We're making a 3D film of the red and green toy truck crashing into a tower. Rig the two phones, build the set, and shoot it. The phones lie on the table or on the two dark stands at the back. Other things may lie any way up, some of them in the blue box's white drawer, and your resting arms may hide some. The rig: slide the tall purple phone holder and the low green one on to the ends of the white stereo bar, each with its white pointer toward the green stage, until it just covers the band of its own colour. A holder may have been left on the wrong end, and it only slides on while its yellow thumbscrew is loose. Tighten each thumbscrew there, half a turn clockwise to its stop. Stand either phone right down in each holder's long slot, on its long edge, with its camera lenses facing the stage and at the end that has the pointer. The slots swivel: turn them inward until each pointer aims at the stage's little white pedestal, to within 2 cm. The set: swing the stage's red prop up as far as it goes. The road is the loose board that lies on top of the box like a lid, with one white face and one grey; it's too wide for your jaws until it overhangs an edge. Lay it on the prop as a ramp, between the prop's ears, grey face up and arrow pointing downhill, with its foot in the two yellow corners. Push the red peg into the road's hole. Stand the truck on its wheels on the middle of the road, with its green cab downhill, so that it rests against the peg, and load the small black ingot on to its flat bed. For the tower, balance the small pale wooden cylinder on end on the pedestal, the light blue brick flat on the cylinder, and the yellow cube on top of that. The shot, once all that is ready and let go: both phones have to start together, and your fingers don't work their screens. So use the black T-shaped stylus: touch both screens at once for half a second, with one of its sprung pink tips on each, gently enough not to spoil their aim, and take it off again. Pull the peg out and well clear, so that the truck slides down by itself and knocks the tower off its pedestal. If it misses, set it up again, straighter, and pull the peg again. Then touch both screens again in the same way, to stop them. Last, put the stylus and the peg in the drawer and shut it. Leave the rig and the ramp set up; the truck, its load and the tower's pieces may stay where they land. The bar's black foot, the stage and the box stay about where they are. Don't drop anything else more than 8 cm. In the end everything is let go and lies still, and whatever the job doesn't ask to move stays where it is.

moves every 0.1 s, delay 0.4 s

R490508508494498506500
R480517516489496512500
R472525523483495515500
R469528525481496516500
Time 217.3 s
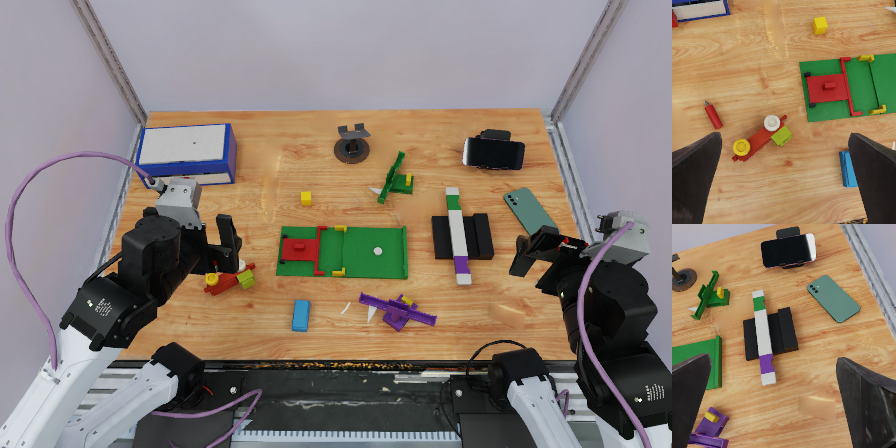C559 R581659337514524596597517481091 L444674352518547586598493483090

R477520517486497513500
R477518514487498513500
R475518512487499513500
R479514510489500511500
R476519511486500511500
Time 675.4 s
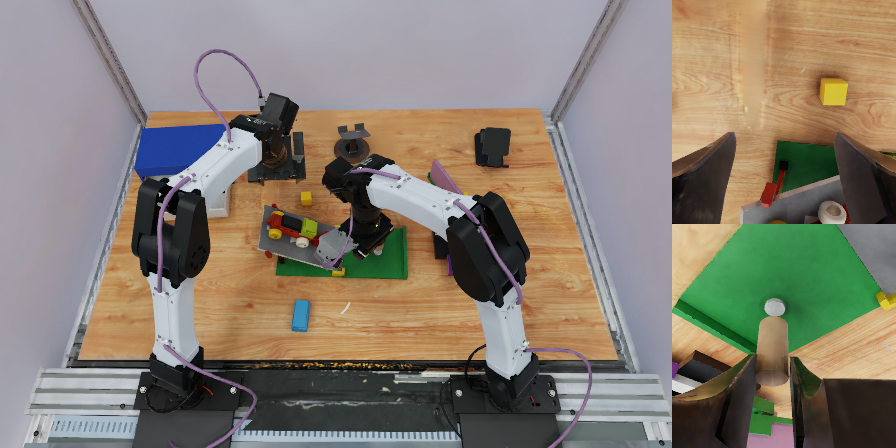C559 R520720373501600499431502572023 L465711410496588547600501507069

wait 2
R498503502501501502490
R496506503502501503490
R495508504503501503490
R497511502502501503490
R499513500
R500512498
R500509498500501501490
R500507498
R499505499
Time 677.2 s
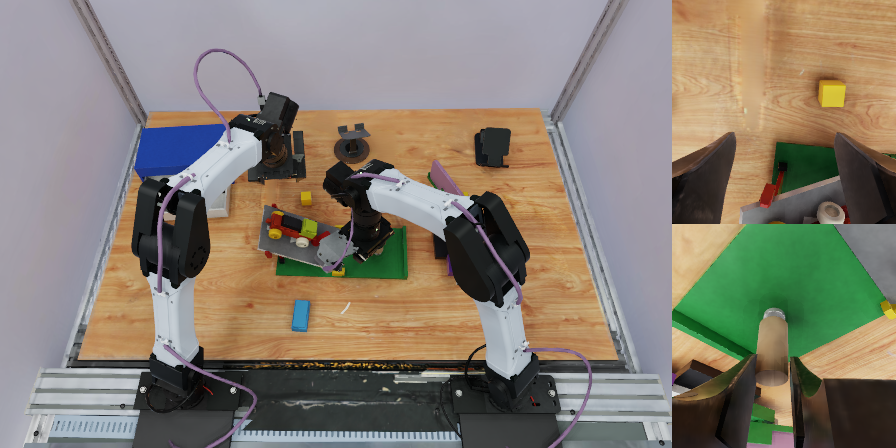C559 R520724373501600500431501572023 L465711411496588548600500507069

hold
hold
hold
hold
hold
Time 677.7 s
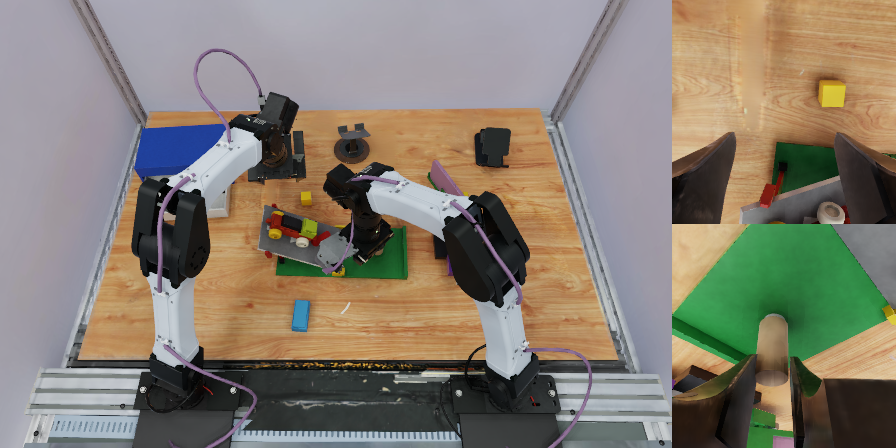C559 R520725373500600500431500573023 L465711411496588548600500507069

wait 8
R500500501
hold
R500501501
hold
hold
hold
hold
hold
R500501501501500500539
R500501501501500500539
R500501501500500500536
hold
hold
hold
hold
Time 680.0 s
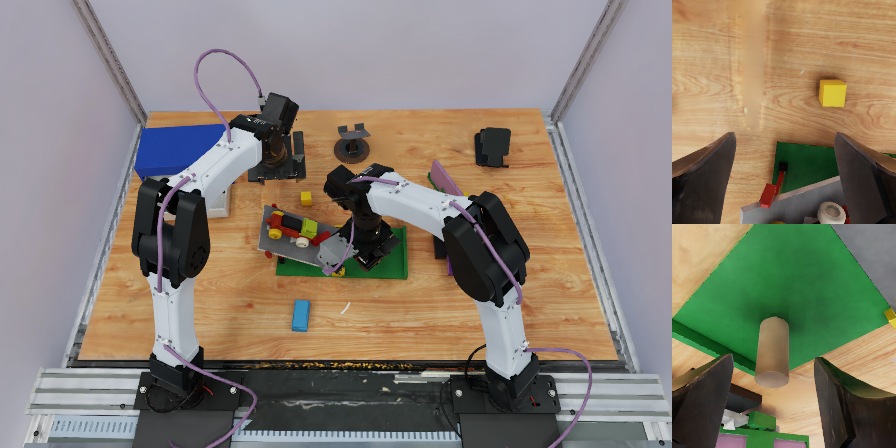C559 R520726373500600500431500573061 L465711411496588547600500507069

R500497499
R501494498499500499500
R501491497
R500488497
R500484496
R501481496499500499500
R501477495
R501476495
R499475495
R497475495500500499500
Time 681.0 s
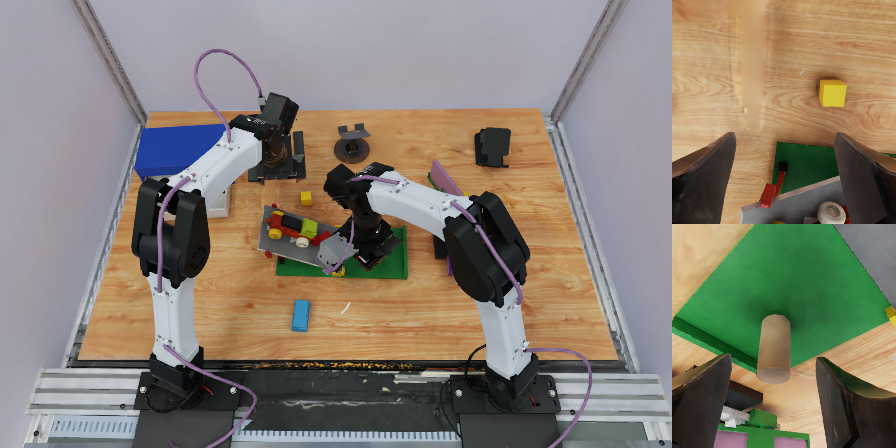C559 R520724372500600499431501573061 L465711411496588547600500507069

R496478496500500500500
R496482496501500500500
R497487495
R497490495
R497492495
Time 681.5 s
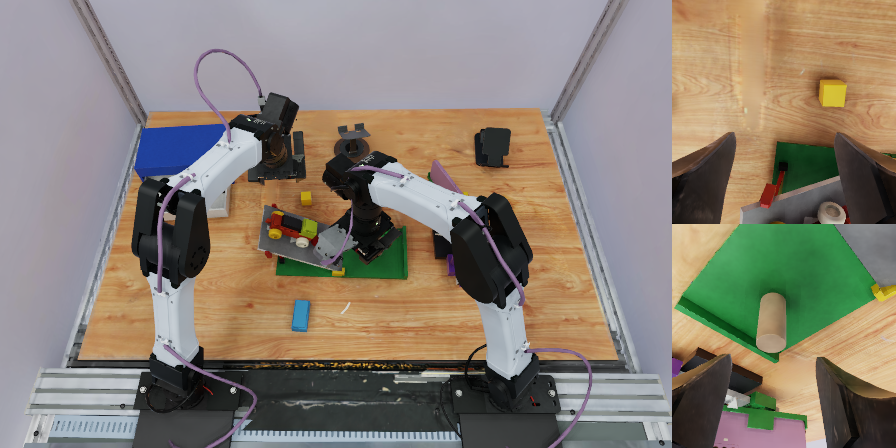C559 R520716373499600500432499573061 L465711411496588547600500507069

R497493495
R497493496
R499495498
R501498500
hold
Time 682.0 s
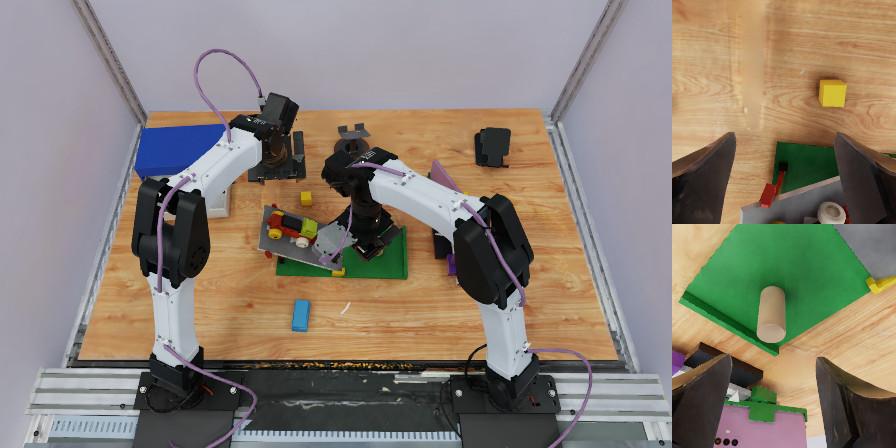C559 R519715372499600500432499573061 L465711411496588547600500507069

R501501501
hold
hold
hold
R514490495499508501500
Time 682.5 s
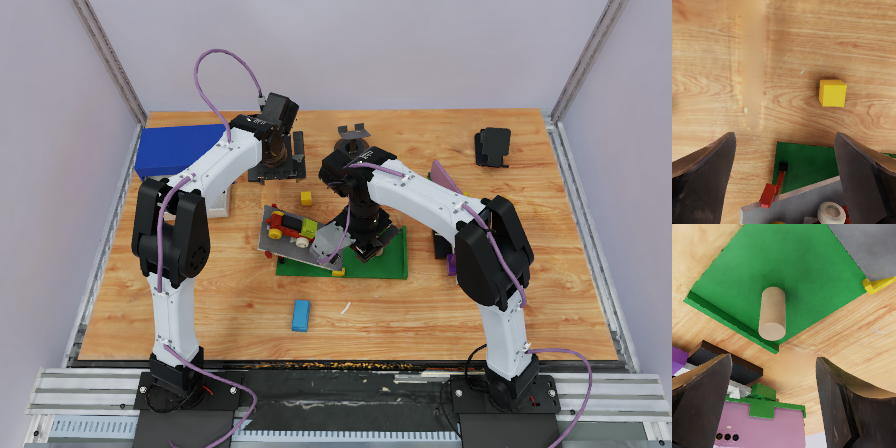C559 R519713372499600501432499573061 L465711411496588547600500507069

R528478488499516501500
R537467486500523504524
R543463484501527505524
R537471484500529506517
R529481483499529506500
R519491483498529507500
R512496484498529507500
R506499486499530508500
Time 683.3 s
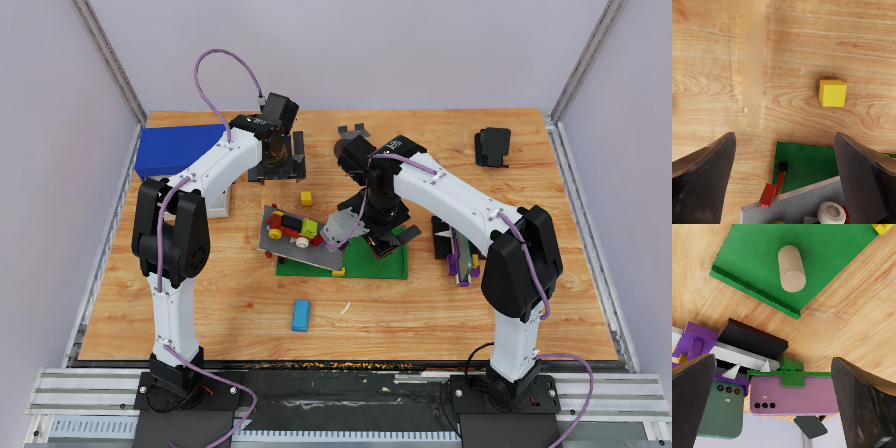C559 R529699369494599508451489586085 L465711411496588547600500507069

R500501487500530509500
R495505488501531510500
R490506491502531510500
R485508492503531510500
R482509492504530510500
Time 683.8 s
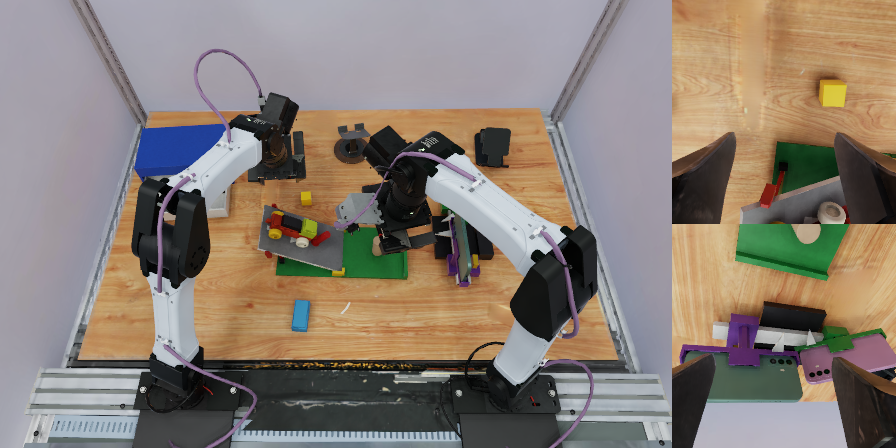C559 R535692362489599514486485598085 L465711411496588547600500507069

R481510492504531509500
R481510493505532509500
R480510494505532510500
R480511494505532510500
R480511495505532510500
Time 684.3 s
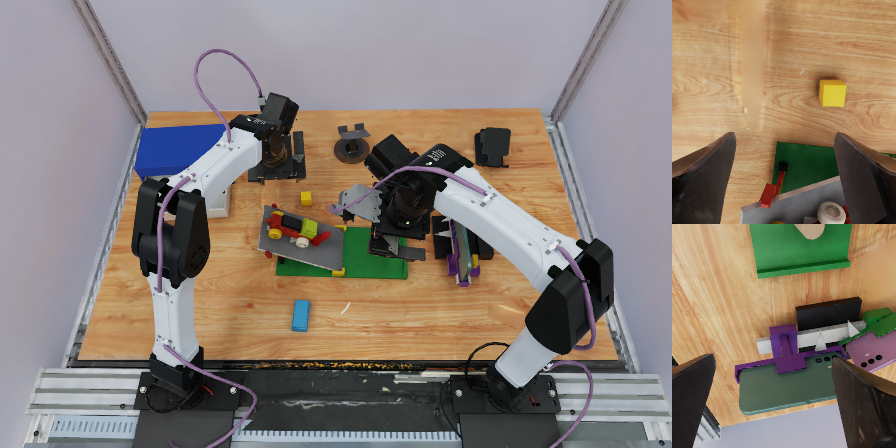C559 R531693356486597520522483596085 L465711411496588547600500507069

R480510495506532509500
R479511495506533509500
R480511495506533509500
R479511496506533510500
R478512496507533510500
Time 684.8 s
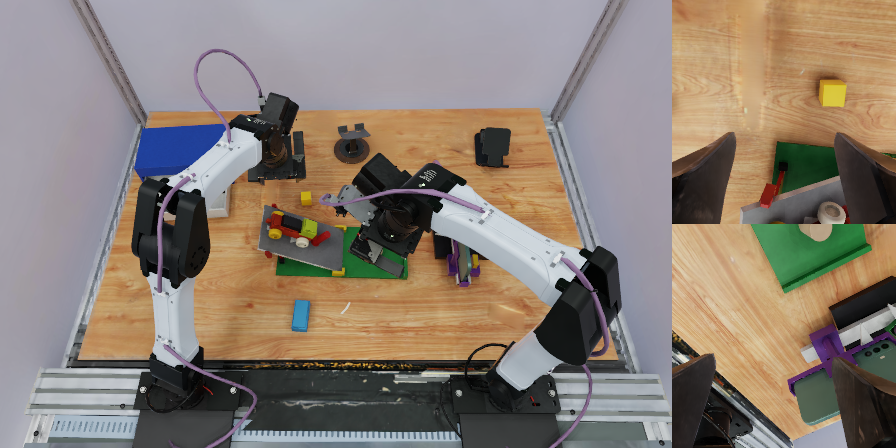C559 R526694351486595528552483584085 L465711411496588547600500507069

R476513496507533510500
R474515496507533510500
R470519497507534510500
R467524498506534510500
R462532498505533508500
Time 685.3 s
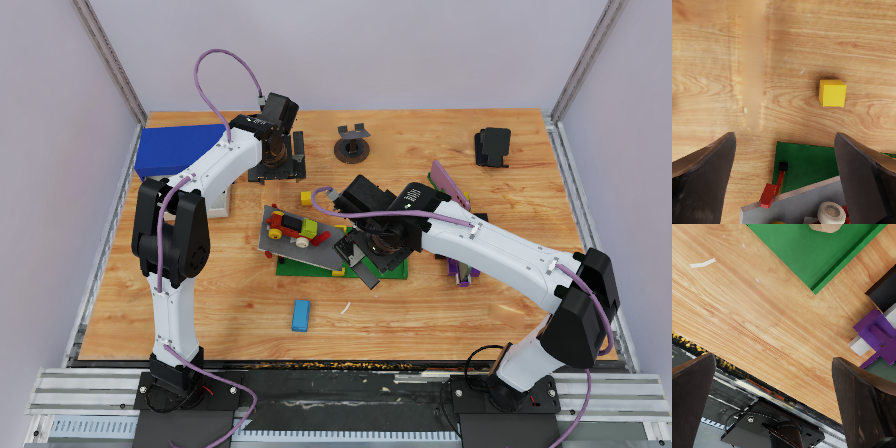C559 R518696345490592537581486557085 L465711411496588547600500507069

R459536498505531507500
R466531502505525506500
R464528503506522506500
R461525505507521507500
R458526504507519506500
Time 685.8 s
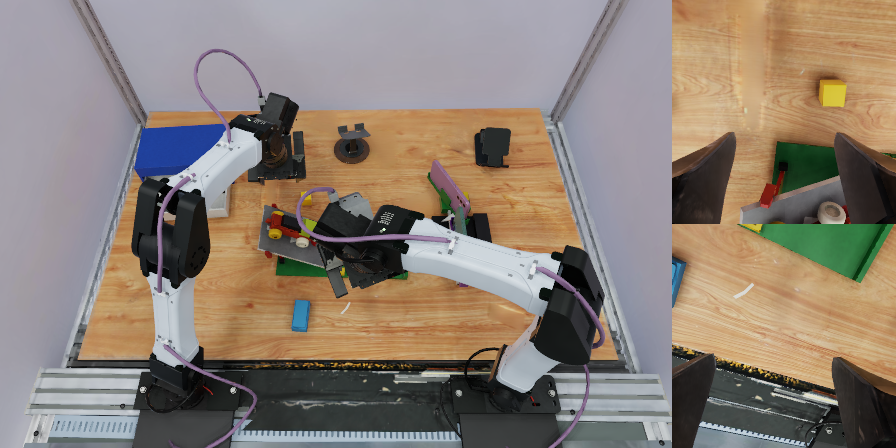C559 R508702340495591542595492529085 L465711411496588547600500507069

R456531502506517505500
R459531503505515504500
R462529504505513503500
R468525505505510503500
R474522505505508502500
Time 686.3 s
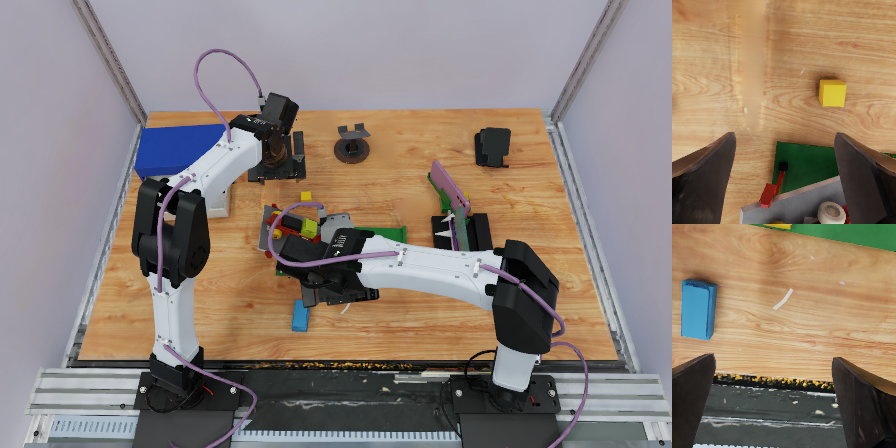C559 R495712337501590544600496506085 L465711411496588547600500507069

R479519505505506501500
R480517506505505501500
R483517505504503500500
R486517505504503499500
R488517505504502499500
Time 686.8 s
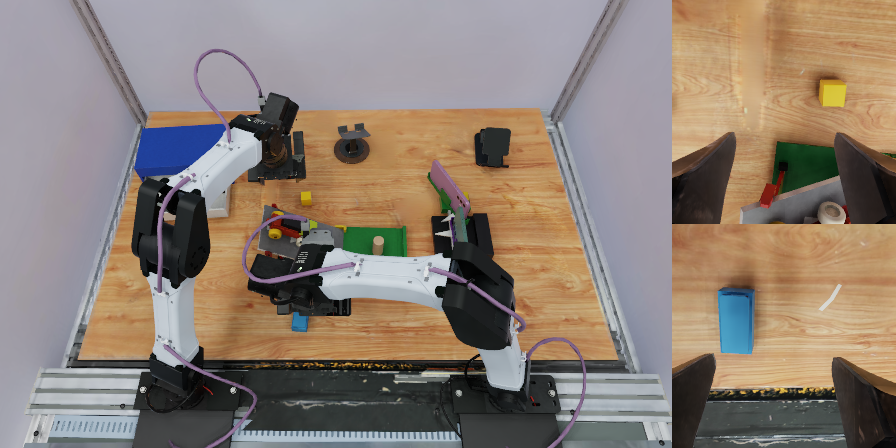C559 R485718336503589545600498496085 L465711411496588547600500507069

R488516505504502499500
R490517505504502498500
R489516505504501498500
R492514505504501498500
R496513505504501498500
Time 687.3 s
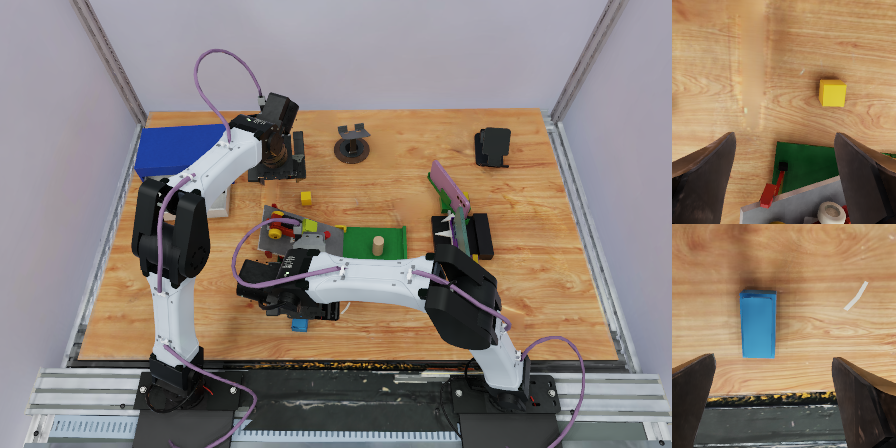C559 R481721335503589545600500493085 L465711411496588547600500507069

R497512505504500498500
R498511506503500498500
R498511506503500497500
R498511506503500497500
R497510505503500498500
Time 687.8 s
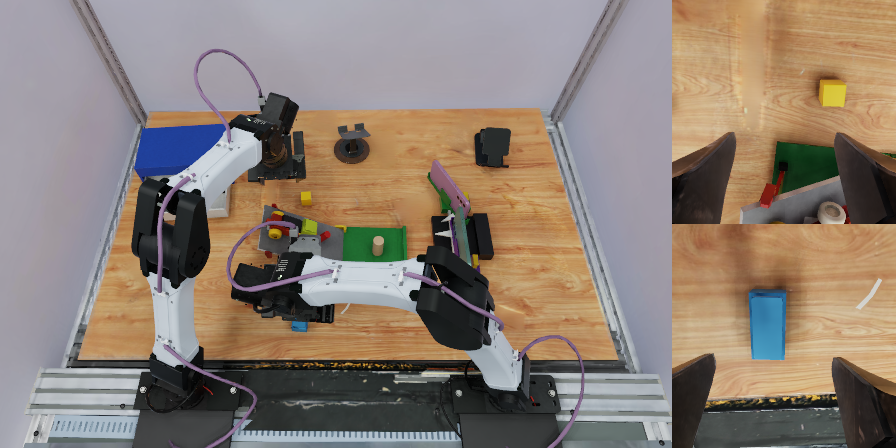C559 R479722335503589546600501492085 L465711411496588547600500507069

R498507504
R498502502
hold
hold
hold
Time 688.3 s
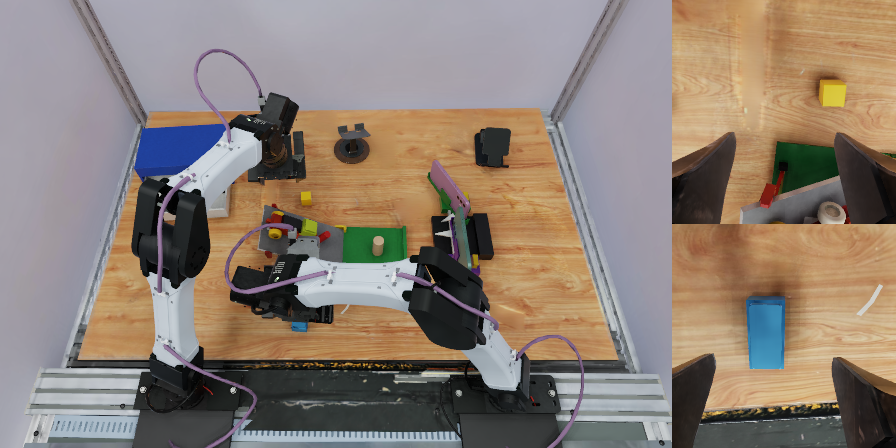C559 R479725337506588548600498492085 L465711411496588547600500507069

hold
hold
hold
hold
hold
